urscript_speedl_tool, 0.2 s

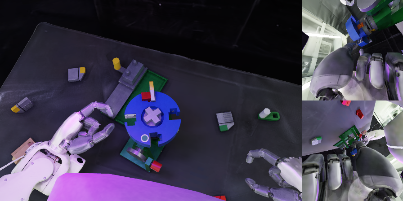R 243 643 88, -71 69 18, -20 6 -98, 36, tips -47 -71 200, -43 -113 200, -21 -75 99, -2 -79 92, 15 -87 82. L -100 607 208, 99 -5 11, -11 4 99, 19, tips -43 83 195, -42 109 196, -20 75 102, 0 77 96, 19 83 84. Camera 796, 0 92 40, 100 0 0

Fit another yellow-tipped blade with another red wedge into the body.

speedl(in_tool([0.015, 0.019, 0.020, -0.03, 0.07, -0.02]), a=5) # right
rq_move(153) # right
set_thumb([0.000, 0.000, 0.000]) # right
set_index([0.000, 0.000, 0.000]) # right
set_middle([0.000, 0.000, 0.000]) # right
set_ring([0.000, 0.000, 0.000]) # right
set_little([0.000, 0.000, 0.000]) # right
speedl(in_tool([0.000, 0.000, 0.000, 0.00, 0.00, 0.00]), a=5) # left
rq_move(200) # left
set_thumb([0.000, 0.000, 0.000]) # left
set_index([0.000, 0.000, 0.000]) # left
set_middle([0.000, 0.000, 0.000]) # left
set_ring([0.000, 0.000, 0.000]) # left
set_little([0.000, 0.000, 0.000]) # left
